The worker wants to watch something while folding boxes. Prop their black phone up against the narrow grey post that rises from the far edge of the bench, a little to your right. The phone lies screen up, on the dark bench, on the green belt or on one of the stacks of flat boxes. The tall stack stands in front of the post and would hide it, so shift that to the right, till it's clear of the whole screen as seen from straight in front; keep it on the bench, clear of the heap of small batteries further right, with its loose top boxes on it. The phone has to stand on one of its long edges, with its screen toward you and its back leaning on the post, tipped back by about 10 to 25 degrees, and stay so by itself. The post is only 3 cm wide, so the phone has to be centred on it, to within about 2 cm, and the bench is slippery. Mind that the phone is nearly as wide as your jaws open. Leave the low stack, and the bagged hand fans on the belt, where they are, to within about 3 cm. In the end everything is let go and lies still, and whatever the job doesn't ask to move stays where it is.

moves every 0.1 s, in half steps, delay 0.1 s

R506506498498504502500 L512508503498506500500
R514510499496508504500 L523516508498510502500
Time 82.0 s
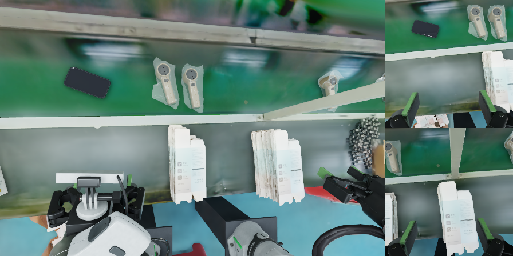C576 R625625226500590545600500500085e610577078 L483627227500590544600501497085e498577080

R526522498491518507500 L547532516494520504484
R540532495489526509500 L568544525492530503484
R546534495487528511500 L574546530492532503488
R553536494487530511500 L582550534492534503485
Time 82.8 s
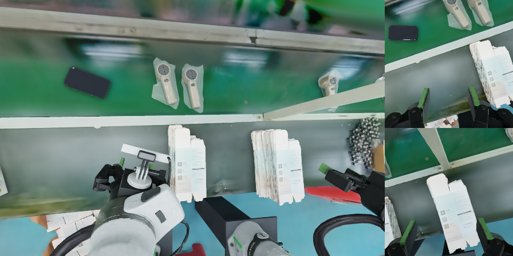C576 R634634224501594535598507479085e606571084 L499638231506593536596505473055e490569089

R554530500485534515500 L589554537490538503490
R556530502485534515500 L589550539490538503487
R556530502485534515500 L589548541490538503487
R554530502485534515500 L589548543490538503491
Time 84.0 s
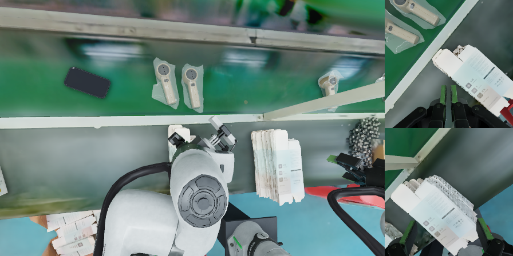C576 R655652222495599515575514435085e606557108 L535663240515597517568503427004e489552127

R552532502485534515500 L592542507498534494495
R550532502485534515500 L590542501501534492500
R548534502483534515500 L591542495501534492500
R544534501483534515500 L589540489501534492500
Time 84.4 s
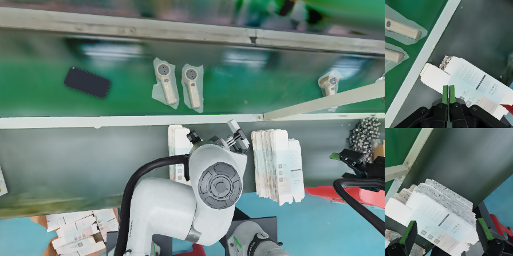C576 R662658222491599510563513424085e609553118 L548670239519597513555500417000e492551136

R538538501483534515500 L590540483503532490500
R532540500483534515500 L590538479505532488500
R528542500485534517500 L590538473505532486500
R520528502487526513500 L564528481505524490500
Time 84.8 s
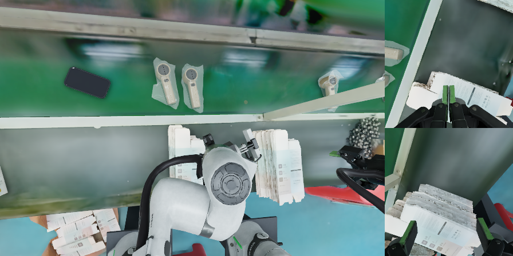C576 R666664221486599504550511414085e613552128 L561676235525596510542499409000e496551142

R516530501487526513500 L562528479505522490500
R510534503487528513500 L564530475505524488500
R508540503487530513500 L575532468507528486500
R508532501489524511500 L558528474505522490500
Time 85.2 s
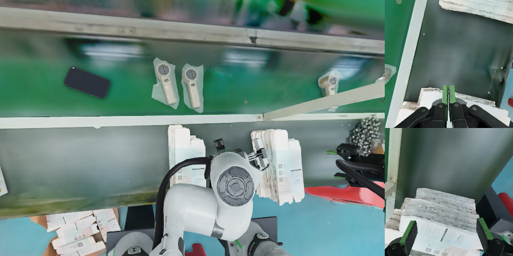C576 R668670221481598500539508408085e616551136 L571680230532594508531498405000e500551146

R506538502489524509500 L560530474507520490500
R504544502491524509500 L566530477507518490500
R502552504491526509500 L580532474507520488500
R504542504493522508500 L566524481505516490500
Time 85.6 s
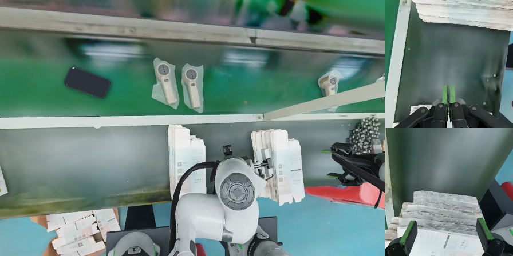C576 R667677221476597497529504405085e619551142 L579685224537593507521499402000e504552149

R504550506494518506500 L573526483505512490500
R502556506496518504500 L579528484505510490500
R499562508496516504500 L586530480507510488500
R498554506498514504500 L573526485507508490500
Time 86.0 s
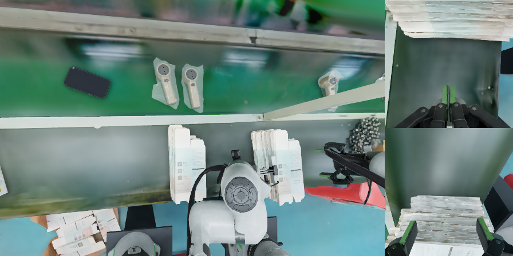C576 R667685220473596495522502403085e622552149 L589689220542590505515498401000e510553152

R496552506498510502500 L567524489505506492500
R492548505500508502500 L561520495504504494500
R489542507 L556516498504502494500
R490538505 L550514498504502494500
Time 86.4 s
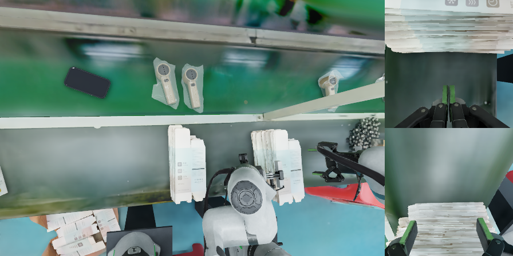C576 R666693220471596494518499402085e624554155 L597692216546589505513499401000e517555155

R490532505 L544512497504502494500
R492526503 L538510499504502494500
R492522503 L534506501504500496500
R492520503 L532506500
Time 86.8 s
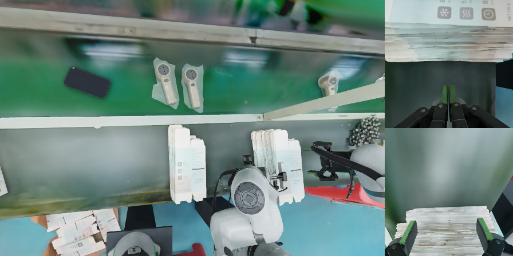C576 R665698220471596494517499401085e625555159 L602694215548588505512499401000e520556156

R492518503 L530504500504500496500
R492518505 L530506498
R492514505 L524504500
R494508504 L520502504
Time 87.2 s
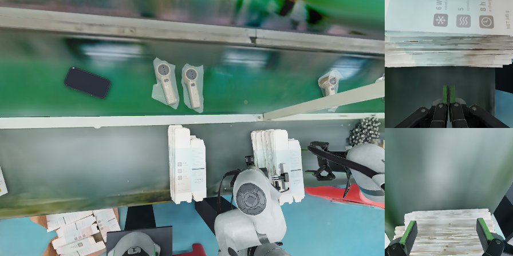C576 R665700220471596494517499401085e626556161 L605695214549587505513499401000e522557157

R494504504 L516500505
R496500504 L514498505
R496500504 L512498505
R494498504 L512498505
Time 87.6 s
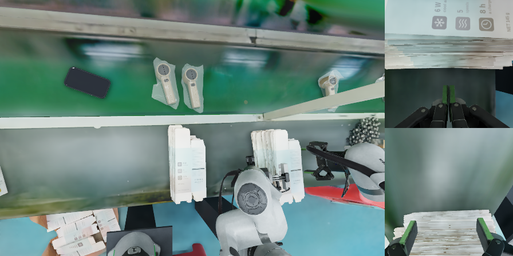C576 R665701220471596494517499401085e626556162 L606695214549587505512499401000e523558157

R494498504 L510498503
R496498502 L508500501
R498496500
R498496500
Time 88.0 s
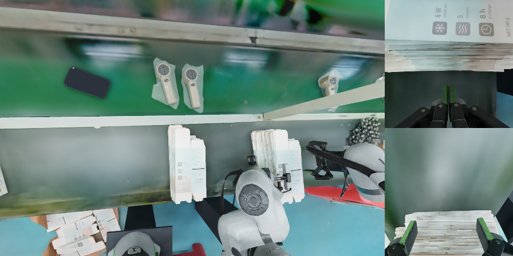C576 R664702221471596495517500401085e626556162 L607695215550587506512500401000e524558157

R498496498
R500496498
R500494500
R500496500
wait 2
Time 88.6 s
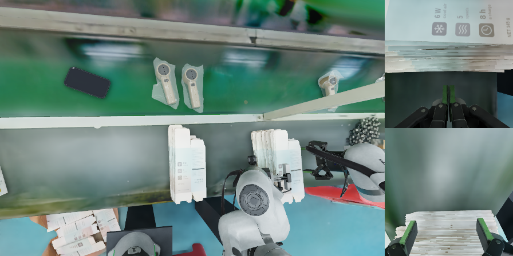C576 R664701221471596496517501401085e626556161 L607695215550587507512501401000e524558158

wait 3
R484498497498502500500 L516498503
R466496495 L532496506500502500500
R450494494498504500500 L549496510
R440492493 L559498511498504500500
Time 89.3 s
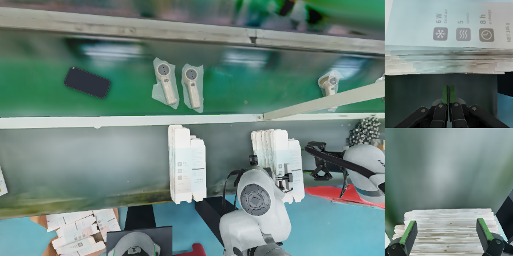C576 R662701220471595495517501401085e625555160 L609694215550586507512501401000e525558158

R448490496500506498500 L552500508
R458488497 L542500505
R468488500 L532500500
R472488500 L528498498
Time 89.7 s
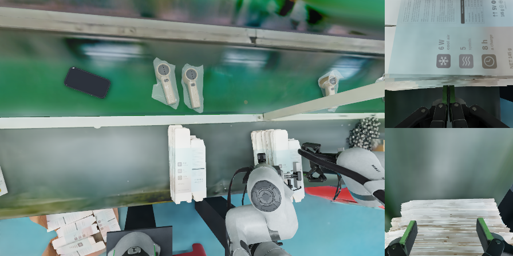C576 R655700219470595496517501401085e623554157 L616693217551586506510502400000e527560159

R474490500498504500500 L526494498
R474492498 L524492496498498500500
R474490496496504502500 L524486496498498498500
R472490496494504504500 L526482496
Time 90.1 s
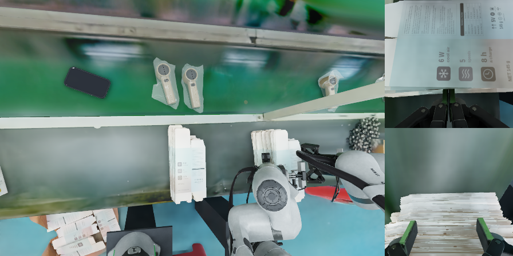C576 R652699219470595496516501401085e622553154 L619692217551586506509502400000e528560159

R472486496494502504500 L530474496498498496500
R470484496494502506500 L534468497498498494500
R466482493494500506500 L536464497498498494500
R466480493494500506500 L538462497498498494500
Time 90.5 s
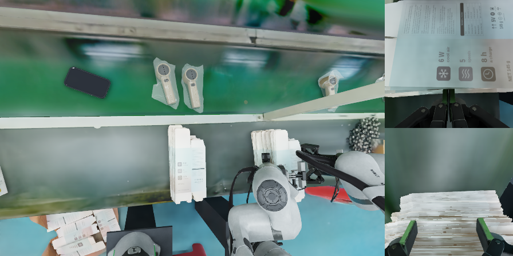C576 R652699219470595496514501401085e621553153 L619692217551586506510502400000e528560159

R464476493493498508500 L540452495498498494500
R463470491493498508500 L542444495499498492500
R463472491493496508500 L540444497499498492500
R463474491491496507500 L540444497499500492500
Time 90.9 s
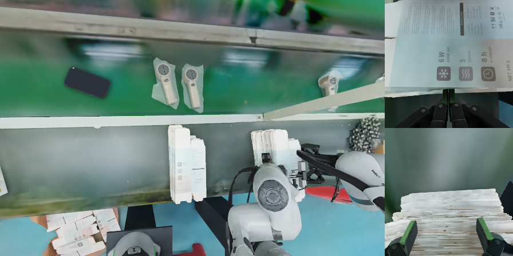C576 R652698219470595497513501401085e621553153 L619692217551586506510501401000e528560159

R463476489491496507500 L540444495499500492500
R461476489491496507500 L542444495499500492500
R461476489491496507500 L542444495499500490500
R461476489491496507500 L542444495499500490500
